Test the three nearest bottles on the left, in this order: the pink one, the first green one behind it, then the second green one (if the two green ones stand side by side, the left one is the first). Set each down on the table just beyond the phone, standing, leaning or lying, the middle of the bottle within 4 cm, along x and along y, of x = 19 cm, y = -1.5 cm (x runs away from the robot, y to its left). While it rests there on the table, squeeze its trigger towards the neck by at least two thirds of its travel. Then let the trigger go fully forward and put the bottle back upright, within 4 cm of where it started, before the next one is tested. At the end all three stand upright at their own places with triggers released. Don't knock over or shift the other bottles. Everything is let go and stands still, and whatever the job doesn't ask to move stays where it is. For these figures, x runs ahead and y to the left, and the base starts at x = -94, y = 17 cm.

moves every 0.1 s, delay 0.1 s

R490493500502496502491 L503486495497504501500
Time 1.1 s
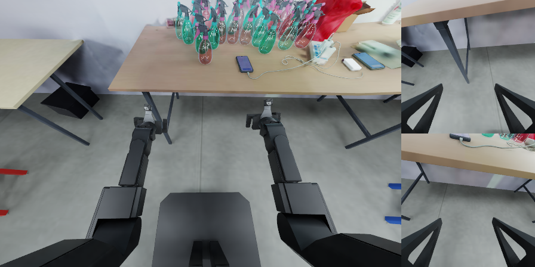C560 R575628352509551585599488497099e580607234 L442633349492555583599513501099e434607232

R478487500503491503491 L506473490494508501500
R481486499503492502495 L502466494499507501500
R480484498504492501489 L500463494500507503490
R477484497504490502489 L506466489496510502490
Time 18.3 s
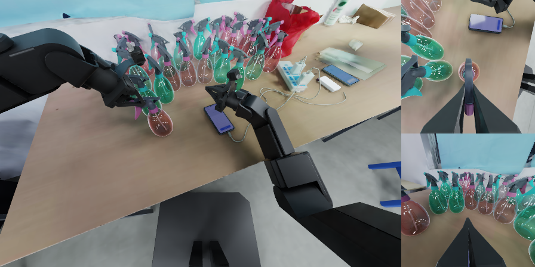C560 R500581348418504557557500582000e576600257 L452570317535590525556501417012e371523261

hold
hold
L504493504
L508485509500498500490
L517478519501496500490
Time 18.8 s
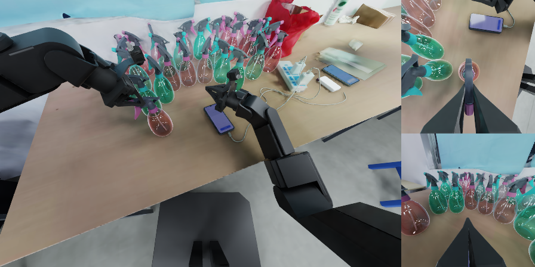C560 R500581348418504557557500582000e576600257 L452570318534591524557500418012e371523262

L526474525502495499490
L529473524504497498490
L529477525504496499490
L529480528504493499490e524489534
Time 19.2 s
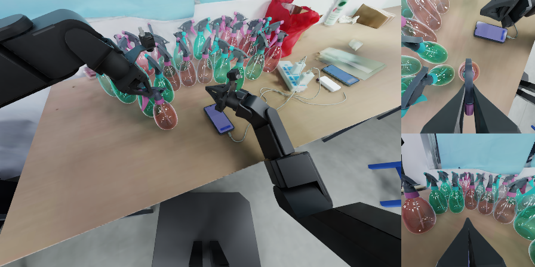C560 R500581348418504557557500582000e577600257 L459566326531592525566498425012e378524273

L533481532504493499490e528486537
L522484518503498500490
L522489519503497500490
L524491524503492500490
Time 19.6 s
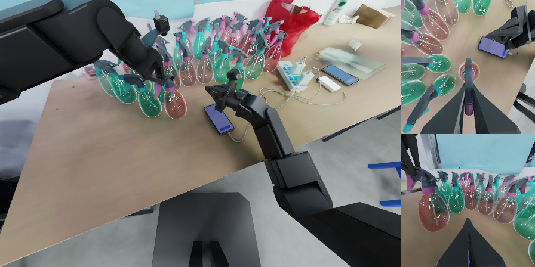C560 R500581348418504557557500582000e576600257 L466563335529591529573499432012e385522283

L534489530503492500490
L526487518503498500490e523482522
L521488521504496500490e522480519
L520489526503491501490
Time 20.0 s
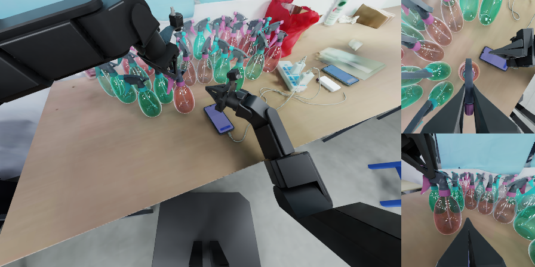C560 R500581348418504557557500582000e576600257 L474564343525591532580499440012e394522292

L532491531503491500490
L526490518503497500490
L522490520504496500490
L521492527504492500490
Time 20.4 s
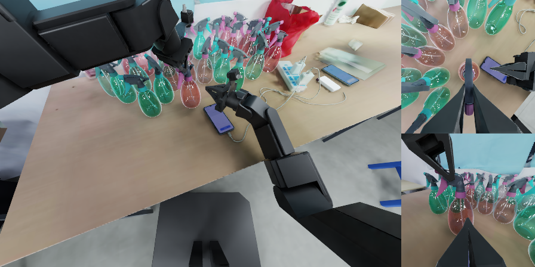C560 R500581348418504558558500582000e576600257 L481565352520592535588499452012e406520300

L530494531503492500490e539488521
R488498502 L529498526503494500490e537490518
R478497503 L521499521503494500490
R471496502 L517500518503495500490
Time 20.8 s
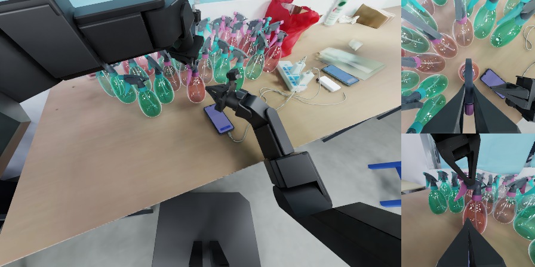C560 R499581348419504558558500582000e576600257 L488568361516591538592499462012e415519305

R476496500 L516499511
R483498501 L512500506501500500490
R485499501 L508502503
R484497501 L508503501
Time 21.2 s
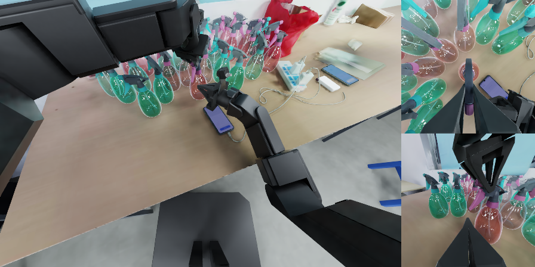C560 R492580349418503558558500582000e570601259 L490569366514591539594500467012e420520307

R485497500 L510503500502501500490
R487498501 L510503500
R488499501 L510505499
R487498500 L509507499
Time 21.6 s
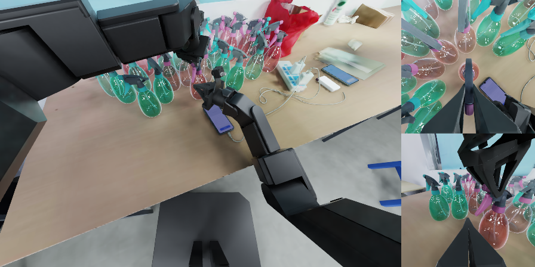C560 R488580349418503557557500582000e568601260 L491570367514590541595500468012e420521308

R488498500 L508508498
R491498500 L508507497
R494498500 L507507497
R496498500 L507507497
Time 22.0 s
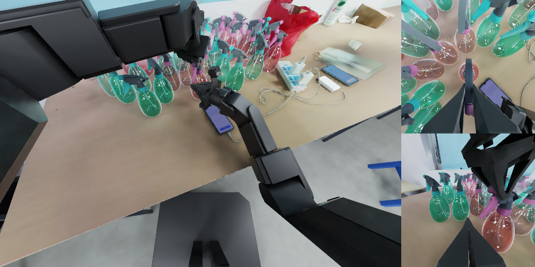C560 R486580349418504557557500582000e566601261 L491570367514590541595500468012e421521308

R496498500 L507507497
R496498500 L507507497
R496498500 L507507497
R496499499 L507507497
R497500499 L507507497
L507507497
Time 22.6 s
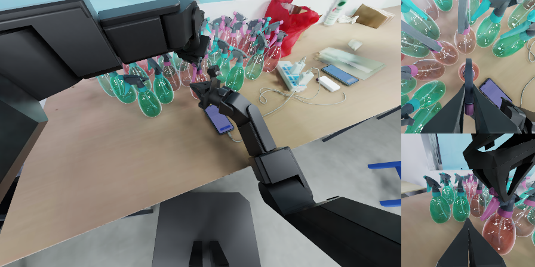C560 R485579349418503557557500582000e565601261 L491570368514590541595500468012e421521308

L507507496
L507507496
L507507496
L507507496
R498500511 L507508496
R496500520500499501500 L507509496
R497499521 L507509496
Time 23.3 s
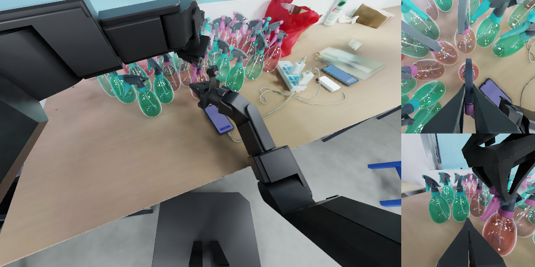C560 R484579352418503557557500582000e565600263 L491570368514590541595500468012e421521308

R501500517 L506509496
R502502507 L506509496
R502502503 L506509496
R502499500 L506509496
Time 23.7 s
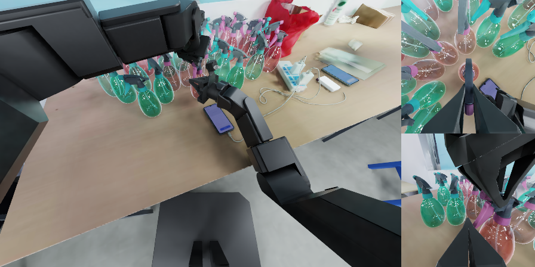C560 R484580357418503557557501582000e564598268 L491570368514590541595500468012e421521308

R502499500 L506509496
R502499501 L506509496
R502499501 L506509496
R502499501 L506509496
R502499501 L506509496
R502499501 L506509496
R502499501 L506509496
L506509496
L506509496
L506509496
R502499505502500502500 L506509496
R503499508503500504500 L506509496
R504502511502501503500 L506509496
R504505508 L506509496
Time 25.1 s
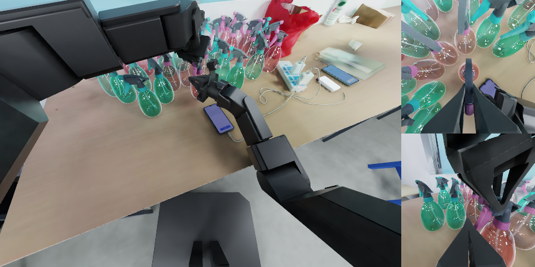C560 R484578359417496556556500583000e564597269 L491570368514590542595500468012e421521308

R505504507 L506509496
R505502508 L506509496
R506502510 L506509496
R507502511 L506509496
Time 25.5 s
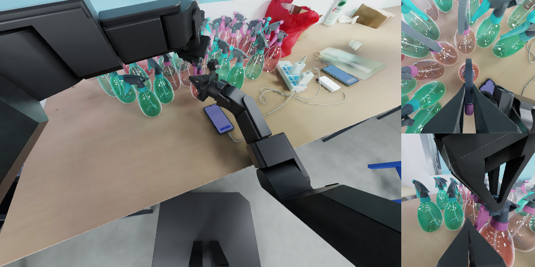C560 R484578360417496556556501583000e564596271 L491570368514590542595500468012e421521308

R507501507 L506509496
R507502505e507497503 L506509496
R507502503e507498502 L506509495
R506502503 L506509496
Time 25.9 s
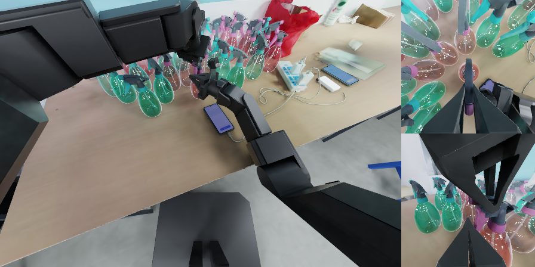C560 R484578362417496556556500583000e565595272 L492570368514590542595500467012e421521308

R504502501 L506509496
R503502501 L505509496
R503502501 L505509495
R502502501 L505509496
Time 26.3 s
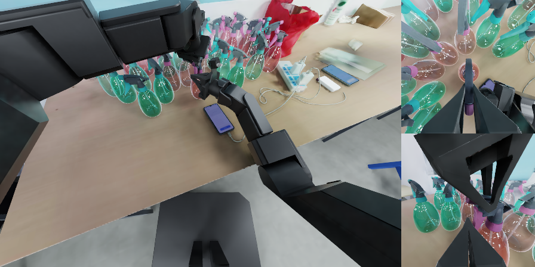C560 R485578362417496556556500583000e566595272 L492570368514590542595500467012e421521308

L506509495
L505509496
L506509495
L505509495
L506509496
R497501485 L506509495
R493501471 L505509495
R492499467 L506509495
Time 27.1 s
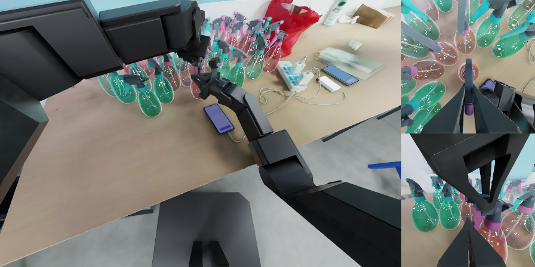C560 R486579361418498557557500582000e566595271 L492570368514590542595500467012e421521308

R505499469 L506508495
R520493474502499501500 L505509495
R523493479503500501500 L506508496
R525496484 L502500491
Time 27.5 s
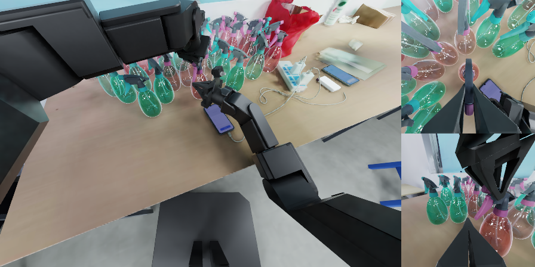C560 R489580352418498557557500582000e570599263 L492570368514590542595500467012e421521308

R522494484 L498491487498502501490
R516493489 L493483479499507500490
R508495494 L486475475500511500490
R500495495 L485471475501511499490
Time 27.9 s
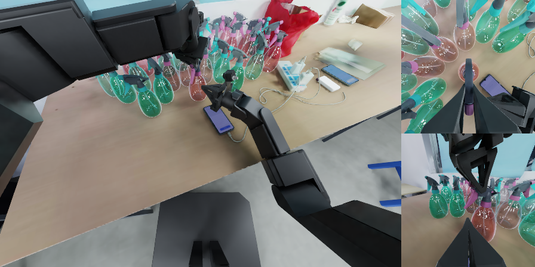C560 R496580349418498557557500582000e575600258 L489570363515591538593500464012e417520306

R499495495 L486470475503512499490
R500494495 L486473472504514499490
R500496496 L483476469503515498490
R499498498 L489478478503511498490
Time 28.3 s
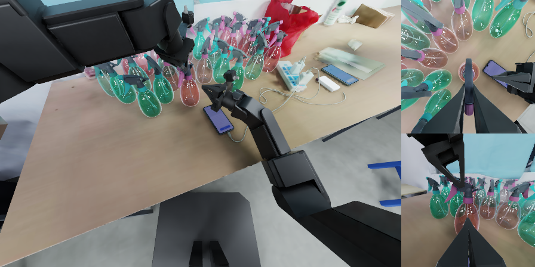C560 R496579348418497557557499582000e575600258 L480566353519592534587500450012e404518299

R499499499 L489479479504510498490
L489482475503513498490e473487479
L481483469503514498490e467487472
L486483481504509499490
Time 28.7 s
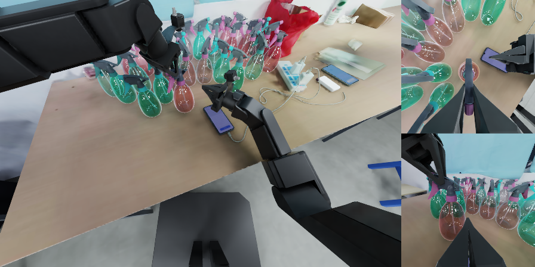C560 R497579348418497557557499582000e575600257 L473564344526592531578499438012e393516291

L488488478503510499490
L488491473503514499490
L481492471502512500490
L480495472501511499490
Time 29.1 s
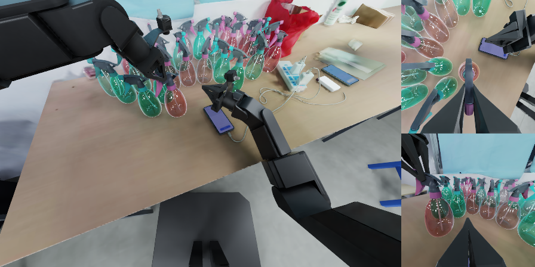C560 R497579348418497557557499582000e575600257 L465563335530591529569500428012e384515281

L483497469502514499490
L487498476502510499490
L488502480501508499490
L492503481501510499490
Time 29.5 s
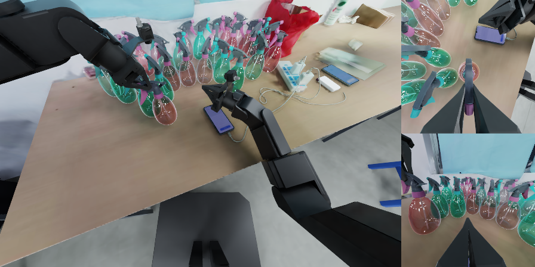C560 R497579348418497557557499582000e575600257 L457563326534591525559501419012e376514270

L490504482500507500490
L492505486501506500490
L498505488501506500490
L498505489501505500490
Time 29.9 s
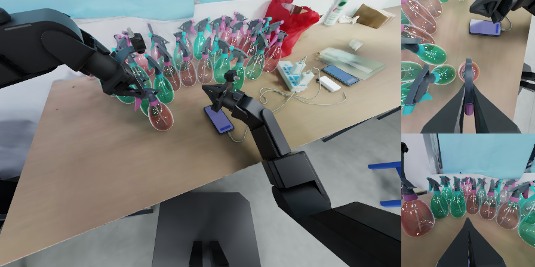C560 R497579348418497557557499582000e575600257 L453566322536590522552500414012e372514265

L499503491501505500490
L500501493501503500490
L502502495
L502503495501503500490
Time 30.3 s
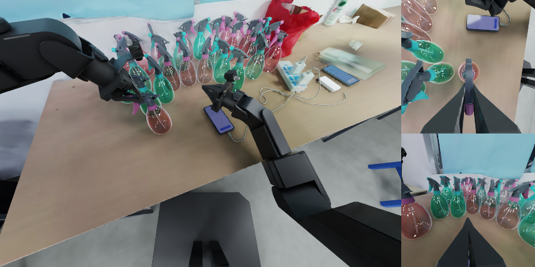C560 R497579348418497557557499582000e575600257 L451568320537591521549500413012e371515263

L502505494501504500490
L501504497
L501502497
L502502497
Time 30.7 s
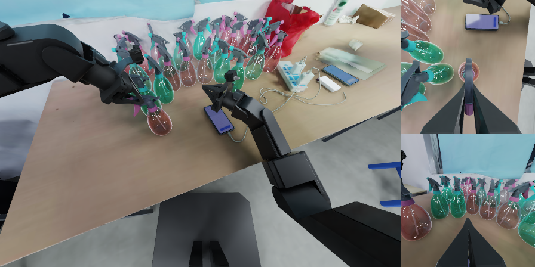C560 R497579348418497557557499582000e575600257 L451570319538590521547501412012e371515262

L502502497
L502502497
L502502497
L502502497
L502501497
L502501497
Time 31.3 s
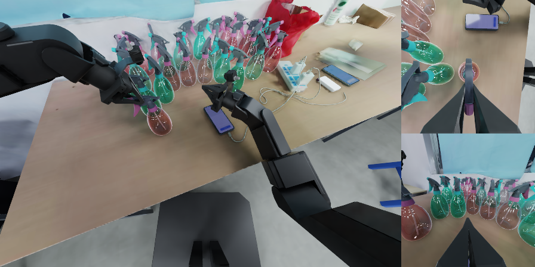C560 R497579348418497557557499582000e575600257 L451570319538590521546502411012e371515262

L502501497
L502501497
L501501497
L501501498
L501501498
L501501498
L501501498
L501501498
L501501498
L501501498
L501501498
L501501498
L501501498499500500524
L501501498499500500524
L501501498500501500519
L502493503
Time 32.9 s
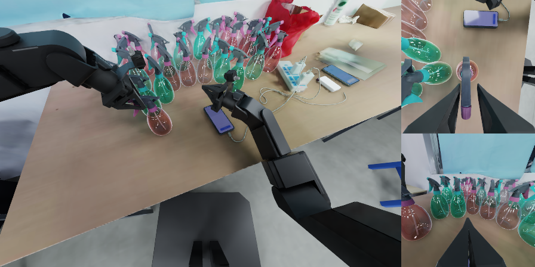C560 R497579348418497557557499582000e575600257 L451572317537591519546500411034e371516262

L501493504
L501493504
L501495503
L501481502501500500514
L500466502501500500514
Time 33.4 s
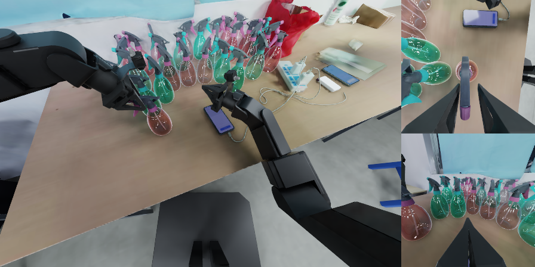C560 R497579348418497557557499582000e575600257 L451572317537591519546500411037e371515262

L497453513503501498511
L490453523503502499500
L481467535502501500508
L479477542502501499507
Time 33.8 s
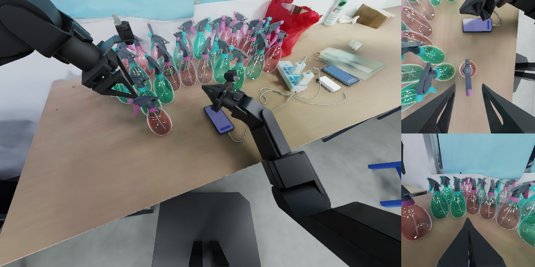C560 R497579348418497557557499582000e575600257 L449558320537591518541501409051e371511262

L480485540500501498500
L481485537500500499506
L484485532501499499505
L489487527
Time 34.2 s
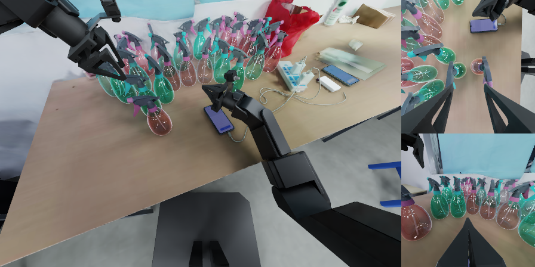C560 R497579348418497557557499582000e575600257 L442553332538591516536501407059e373510265

L491489521500500499500
L494491515
L495491514e505488505
L495492512e504487504
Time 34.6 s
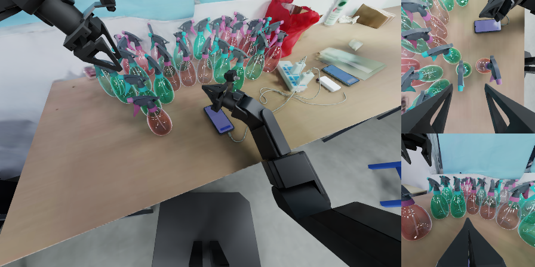C560 R497579348418497557557499582000e575600257 L439551337539591515535501406061e375509268

L494493512500500500500
L496497510
L496497510
L496496510
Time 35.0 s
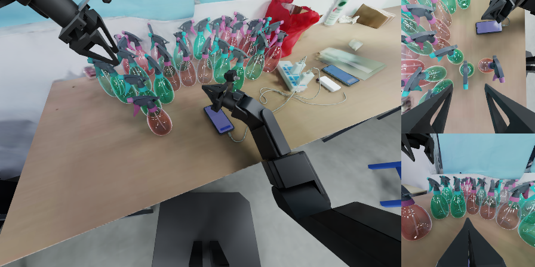C560 R497579348418497557557499582000e575600257 L437549340539591516534501406061e376506270

L496496509
L498496507e504489504
L499497505e503490502
L499497503
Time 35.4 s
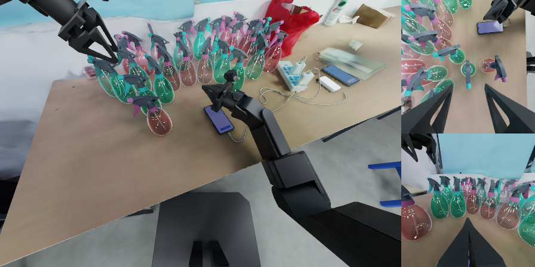C560 R497579348418497557557499582000e575600257 L436548342539591515534501406061e377505270

L500499503
L500499503
L501499502
L501499502
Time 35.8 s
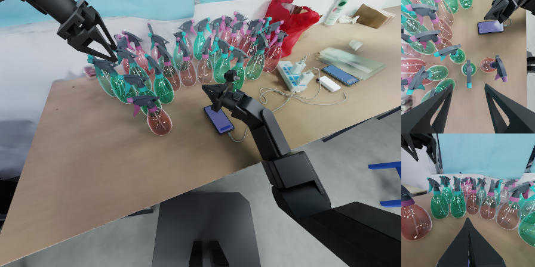C560 R497579348418497557557499582000e575600257 L436548342539591515534501406061e377504271

L500498501
L500498501
hold
hold
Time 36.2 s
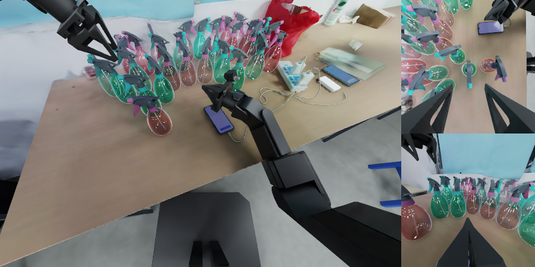C560 R497579348418497557557499582000e575600257 L436548343539591515535501406061e377504271

hold
L500511500
L500523500
L498537498
L499544495
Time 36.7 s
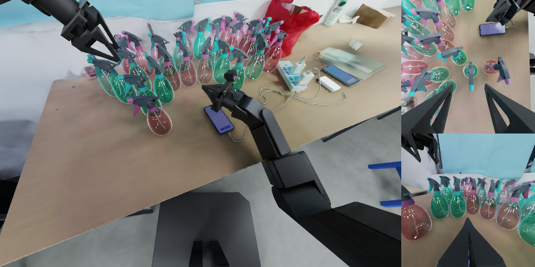C560 R497579348418497557557499582000e575600257 L436550344540590518535503406061e377504271

L499537494
L499529495
L499525495
L499524494498499501500
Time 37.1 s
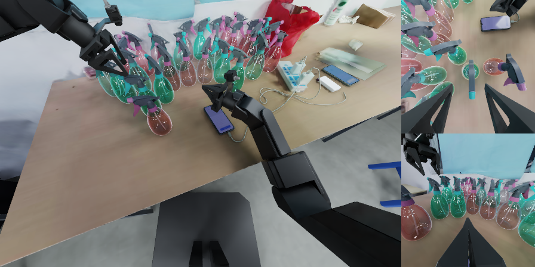C560 R497579348418497557557499582000e575600257 L436562344540590517535502406061e377509272

L499521495
L500517494
L500516493499501501472
L500516494499501501472
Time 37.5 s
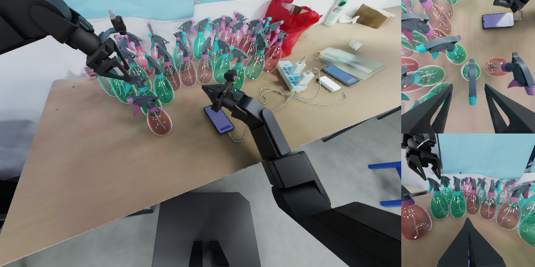C560 R497579348418497557557499582000e575600257 L436565344540590518536502407055e377510272

L500517493498501501484
L499517494
L500517494
L500514494498501501484
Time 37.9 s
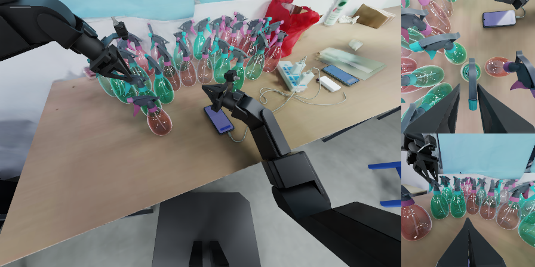C560 R497579348418497557557499582000e575600257 L436568344540590518536502407032e377511273

L500511494498501501484
L500509495499500501492
L500509495
L500509494
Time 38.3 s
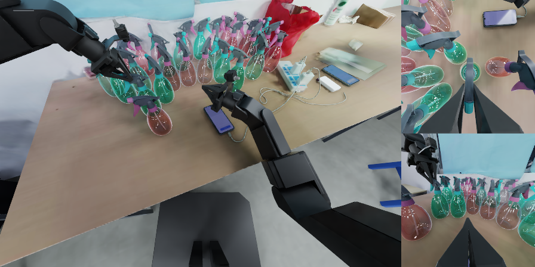C560 R497579348418497557557499582000e575600257 L436569344540590518537502407015e377512273

L500506495
L499502498500500500484
L499501499500500500484
L499501499500500500488
